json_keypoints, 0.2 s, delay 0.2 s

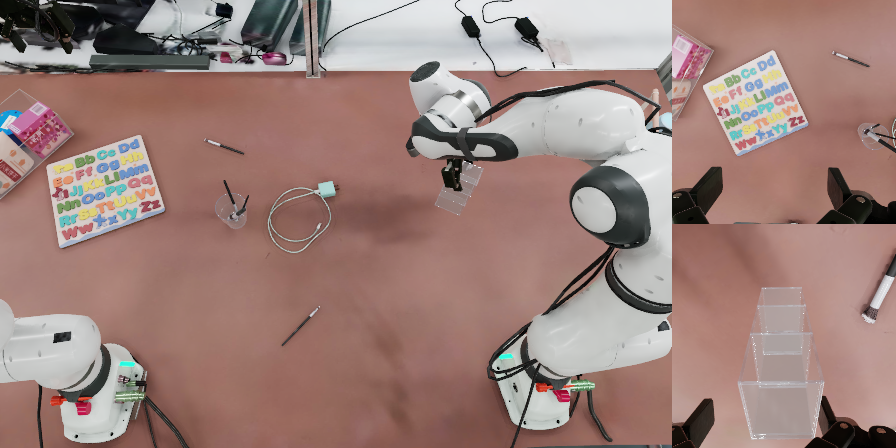R 459 -389 171, -21 -42 -88, 89 -45 0, 89. L 548 524 533, -2 0 -100, -5 -100 0, 89. Camera -167 -20 1220, 43 -2 -90, -3 -100 1
{"right": {"points": [484.9, -339.2, 276.6, 410.6, -364.8, 170.8, 507.7, -414.0, 170.5]}, "left": {"points": [550.8, 523.2, 652.5, 545.4, 468.9, 532.4, 551.3, 578.2, 532.6]}}

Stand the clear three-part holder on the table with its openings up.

{"right": {"points": [521.8, -303.2, 235.4, 430.6, -358.1, 157.6, 527.1, -409.5, 157.6]}, "left": {"points": [550.8, 523.2, 652.5, 545.4, 469.0, 532.4, 551.3, 578.2, 532.7]}}
